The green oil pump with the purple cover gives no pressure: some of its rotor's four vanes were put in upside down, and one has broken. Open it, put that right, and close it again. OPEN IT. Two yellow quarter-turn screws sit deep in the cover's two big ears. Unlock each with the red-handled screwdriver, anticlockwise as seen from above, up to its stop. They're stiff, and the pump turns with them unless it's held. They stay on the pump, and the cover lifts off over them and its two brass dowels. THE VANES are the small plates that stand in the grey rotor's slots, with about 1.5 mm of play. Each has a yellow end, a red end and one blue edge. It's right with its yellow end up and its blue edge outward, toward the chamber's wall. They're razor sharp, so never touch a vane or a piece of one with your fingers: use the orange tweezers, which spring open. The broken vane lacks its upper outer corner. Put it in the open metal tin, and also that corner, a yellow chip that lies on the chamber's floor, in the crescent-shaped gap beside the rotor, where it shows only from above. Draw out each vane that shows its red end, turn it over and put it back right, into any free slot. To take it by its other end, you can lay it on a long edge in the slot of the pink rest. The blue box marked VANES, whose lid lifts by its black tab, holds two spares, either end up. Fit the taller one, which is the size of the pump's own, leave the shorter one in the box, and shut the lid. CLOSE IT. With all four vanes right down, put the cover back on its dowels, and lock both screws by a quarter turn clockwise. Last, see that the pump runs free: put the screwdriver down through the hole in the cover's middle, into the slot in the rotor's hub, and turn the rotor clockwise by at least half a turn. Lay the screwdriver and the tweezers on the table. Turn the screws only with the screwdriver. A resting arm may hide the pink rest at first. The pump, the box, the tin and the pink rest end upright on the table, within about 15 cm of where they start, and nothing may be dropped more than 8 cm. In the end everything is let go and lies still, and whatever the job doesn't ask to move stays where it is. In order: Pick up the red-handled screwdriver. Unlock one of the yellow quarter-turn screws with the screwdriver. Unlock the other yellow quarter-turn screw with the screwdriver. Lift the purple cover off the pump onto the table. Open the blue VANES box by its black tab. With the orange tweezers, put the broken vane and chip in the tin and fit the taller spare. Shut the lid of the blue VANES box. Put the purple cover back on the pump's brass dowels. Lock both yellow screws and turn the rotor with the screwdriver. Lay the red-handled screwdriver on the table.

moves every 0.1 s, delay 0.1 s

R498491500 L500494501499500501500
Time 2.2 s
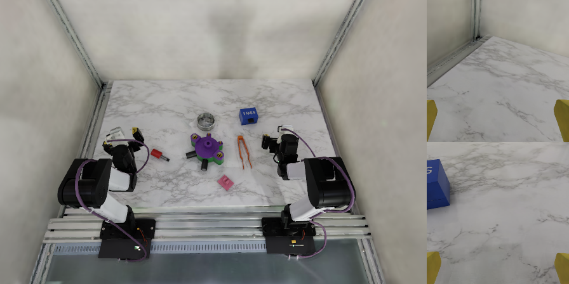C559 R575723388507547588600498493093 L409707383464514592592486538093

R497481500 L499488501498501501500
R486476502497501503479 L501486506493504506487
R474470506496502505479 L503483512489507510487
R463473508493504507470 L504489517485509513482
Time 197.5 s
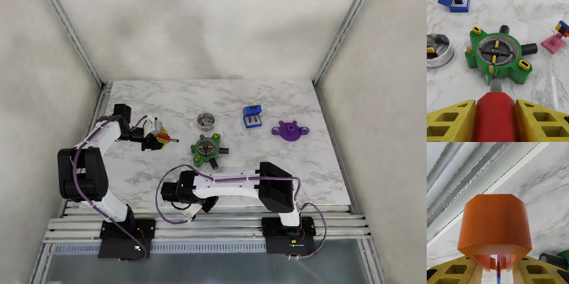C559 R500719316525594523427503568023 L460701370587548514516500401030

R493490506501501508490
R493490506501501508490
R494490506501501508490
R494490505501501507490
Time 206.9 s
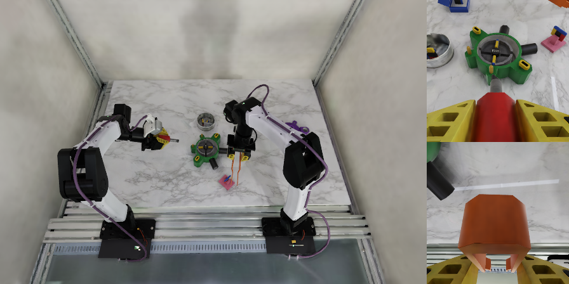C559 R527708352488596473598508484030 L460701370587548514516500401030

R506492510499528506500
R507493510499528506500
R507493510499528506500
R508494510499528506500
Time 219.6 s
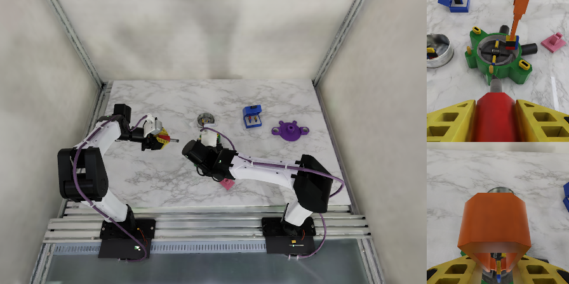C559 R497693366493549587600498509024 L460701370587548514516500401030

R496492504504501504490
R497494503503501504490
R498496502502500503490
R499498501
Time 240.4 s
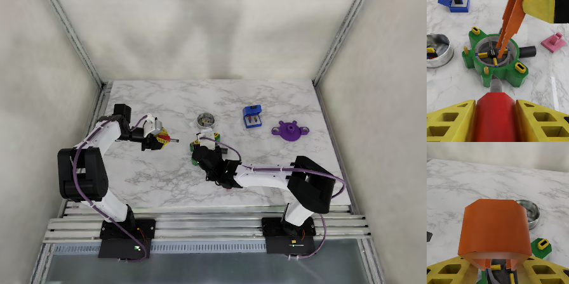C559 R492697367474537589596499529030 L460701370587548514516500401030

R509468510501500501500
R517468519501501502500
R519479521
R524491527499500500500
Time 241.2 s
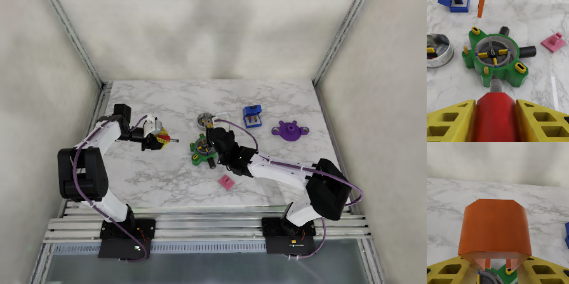C559 R507687380479535591598501522030 L460701370587548514516500401030

R527505525503496504500
R528502523505495504500
R529500521507495504500
R530500520508495504500
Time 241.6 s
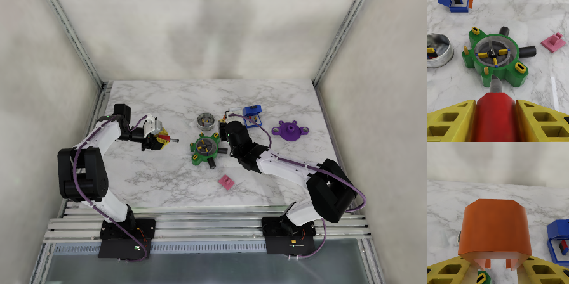C559 R520690388481534592598502519030 L460701370587548514516500401030

R530498517509495504500
R530497515510495504500
R531496514511495503500
R532495511512495502500
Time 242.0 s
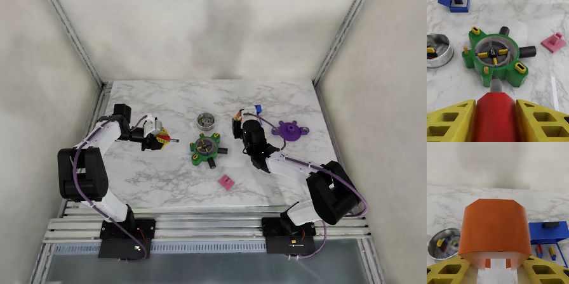C559 R533693393484529594599501517030 L460701370587548514516500401030

R533494509513494501500
R533494507513494501500
R527501506513494501500
R519507505513494501500
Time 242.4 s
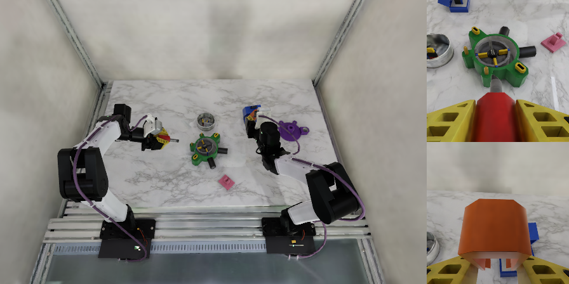C559 R548695395486523596599500514030 L460701370587548514516500401030

R508509503510493500500
R500511509507493500500
R496507514506494501500
R495503513505495501500
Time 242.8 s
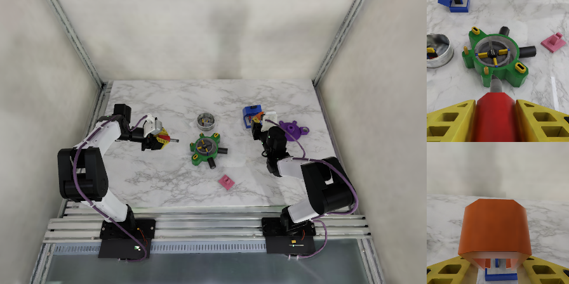C559 R551700397484518597599499516030 L460701370587548514516500401030

R496502515504496501500
R496495518505496501500
R496495520505497501500
R497497516504497501500
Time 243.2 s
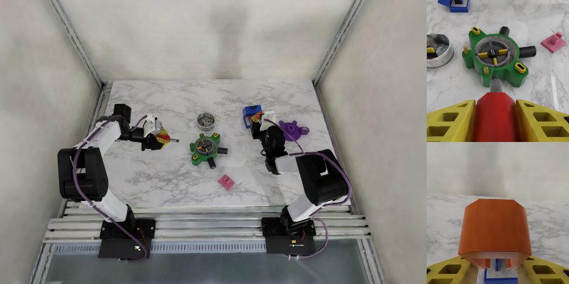C559 R550701400484517597599499516030 L460701370587548514516500401030

R497499513504497501500
R498499513503497501500
R498500515503497501500
R498499516503497501500
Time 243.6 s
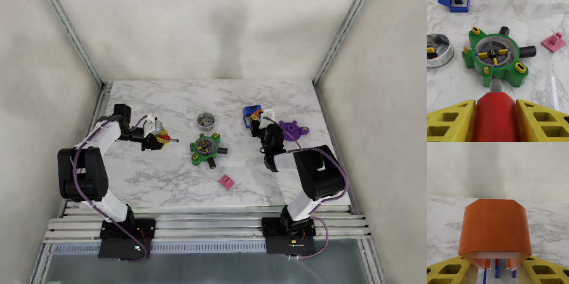C559 R550702403484517597599499516030 L460701370587548514516500401030

R498501515503497501500
R497501511503497501500
R498500508503496501500
R498499507503496501500
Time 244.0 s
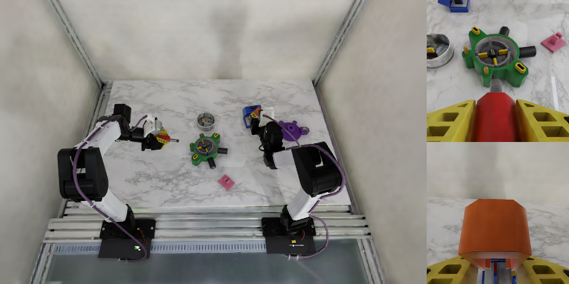C559 R550702405485517597599499516030 L460701370587548514516500401030

R498499507503496501500
R498499507503497500500
R497499507502497500500
R498499505502497500500
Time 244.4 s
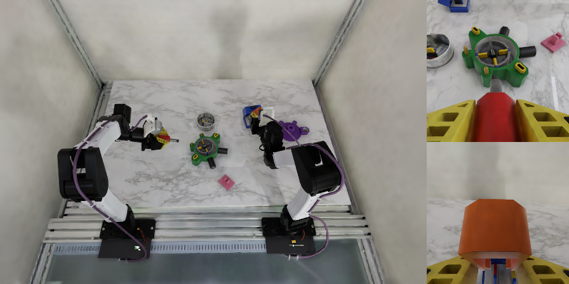C559 R550702406484516597599499517030 L460701370587548514516500401030

R498498503
R499499501
hold
hold
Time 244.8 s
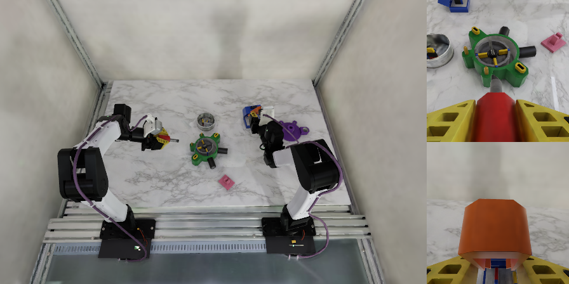C559 R550702406481514597598499519030 L460701370587548514516500401030

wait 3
R500501499
R499500498498499500500
R499500498
R499501498
R499504498
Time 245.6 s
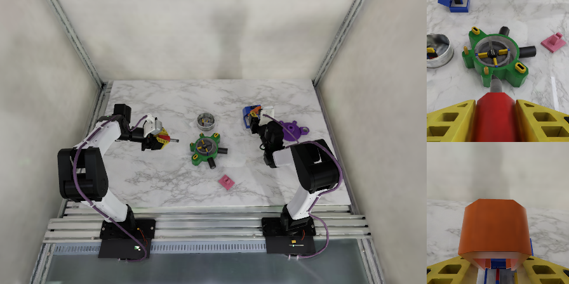C559 R549702406481514597598499520030 L460701370587548514516500401030

R499507498497499499500
R499509499496499499500
R499512499496500499500
R500515499495500499500
R500517499495500499500
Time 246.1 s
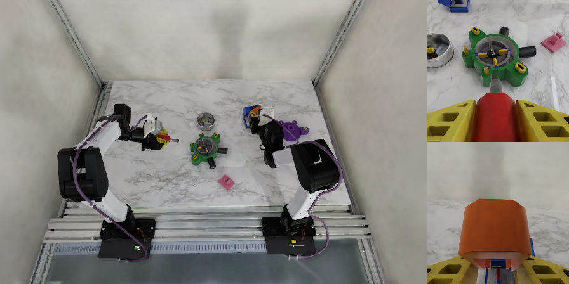C559 R549702406480515597598499520030 L460701370587548514516500401030

R500514499495500499500
R500511499496500499500
R500509499497500499500
R500508499497500499500
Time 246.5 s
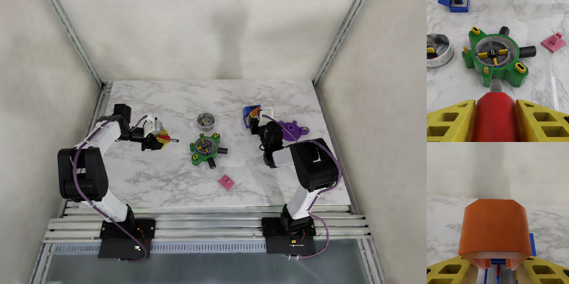C559 R549704406480516597598499520030 L460701370587548514516500401030

R500509499497500499500
R500508499497500499500
R500508499497500499500
R500506499
R500504499
R500502500
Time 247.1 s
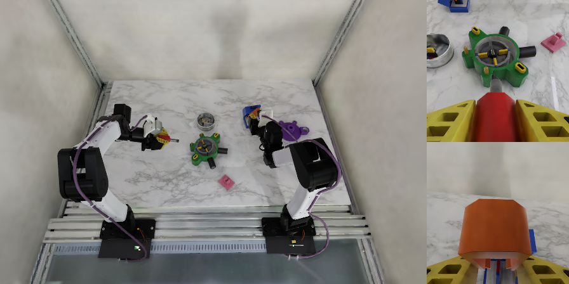C559 R549706406480518596598498520030 L460701370587548514516500401030

hold
hold
hold
hold
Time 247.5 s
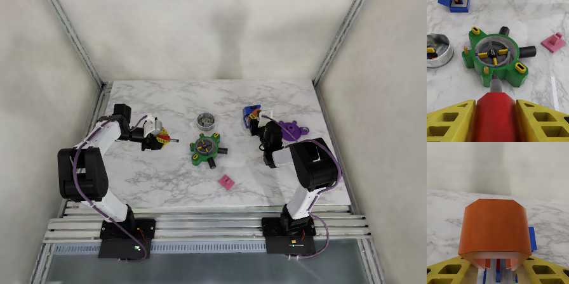C559 R549706406480519596598498520030 L460701370587548514516500401030

hold
R500499500500500501470
R500499500500500501470
R500500500500500500478
R500500500500500500478
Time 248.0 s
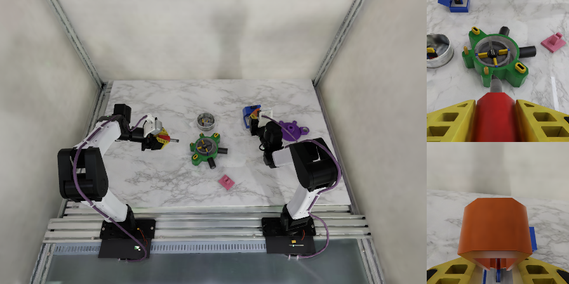C559 R549706406480519596598498520023 L460701370587548514516500401030

R500499500500500500478
R500495499501500501490
R500490499
R500485498503500501490
R501480497504500501490
R501480497504500501490
R501481497504500501490
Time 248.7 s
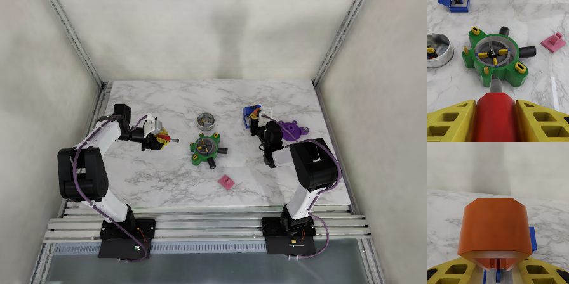C559 R549706406480519596598498521023 L460701370587548514516500401030

R501483497504500501490
R500484497504500501490
R501483494502500501490
R502481491499500500490
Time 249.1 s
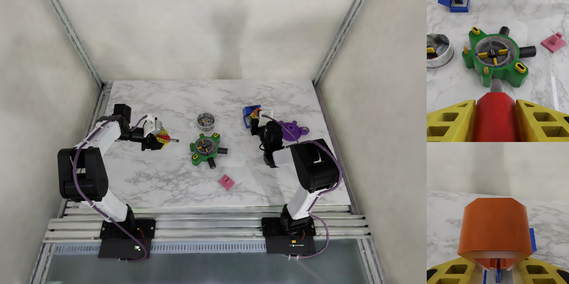C559 R549705406480519596598498520023 L460701370587548514516500401030

R503480486497500500490
R503484482494500499490
R503490482493500499490
R503496483493500499490
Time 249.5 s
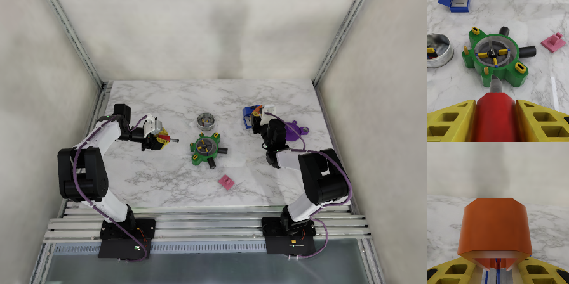C559 R550697402480520596598498520023 L460701370587548514516500401030

R501502488494500499490
R500505492495500499490
R500505495497500500490
R500501496
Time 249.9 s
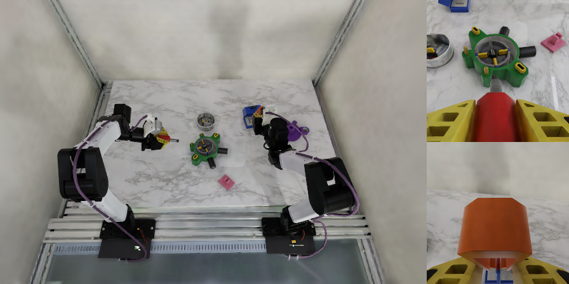C559 R551698400481526595598498521023 L460701370587548514516500401030

R499498496
R499497497
R499497497
R500498497
R501500498
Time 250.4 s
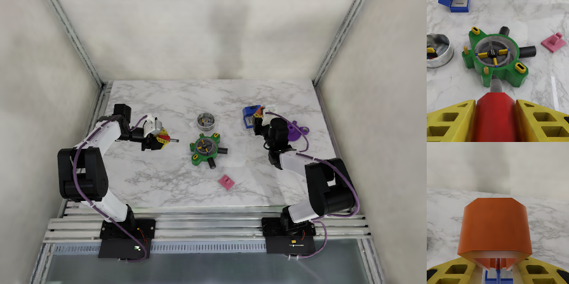C559 R551696400481525595598498521023 L460701370587548514516500401030

R501502498
R501504498
R500503498
hold
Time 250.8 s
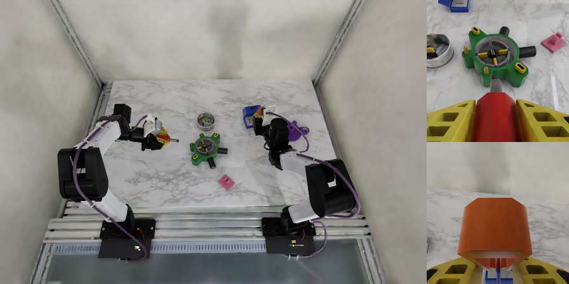C559 R551697399481525595598498520023 L460701370587548514516500401030

hold
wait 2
R498483500
R497467499
R497444500
